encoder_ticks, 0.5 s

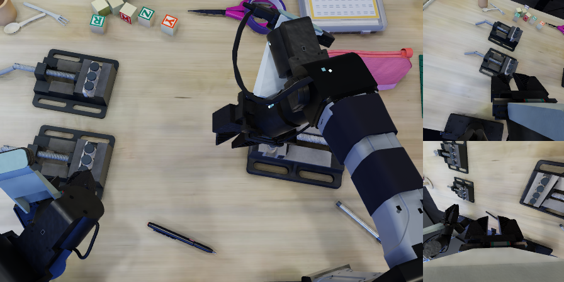R joints 16 86 75 -69 -27 19, 260 -81 170, 3 48 -88, 0 -88 -48, 31. L joints -45 35 25 -45 -36 -50, 208 193 115, 75 10 -66, 23 -97 12, 31. Camera 8 -2 859, 33 -7 -94, -1 -100 7
2229,3030,2903,1265,1743,2268,31,1532,2442,2333,1532,1635,1478,31

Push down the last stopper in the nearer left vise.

2229,3030,2903,1265,1743,2268,32,1470,2613,2579,1268,1617,1385,32
